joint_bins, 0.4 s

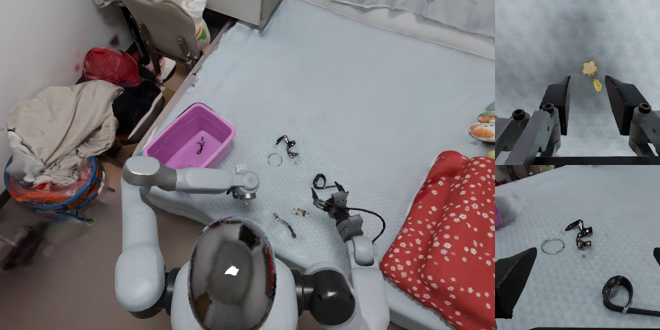R joints -105 60 53 117 31 -6 -21, 408 -334 222, 91 27 -31, 28 -96 0, 98. L joints -12 -75 79 -93 -150 -6 -71, 409 -15 64, 18 2 -98, 18 -98 1, 33. Camera -29 -13 1337, 42 -2 -91, 1 -100 2

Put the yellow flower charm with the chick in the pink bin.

128 128 128 128 128 128 128 255 136 127 124 132 135 130 126 88
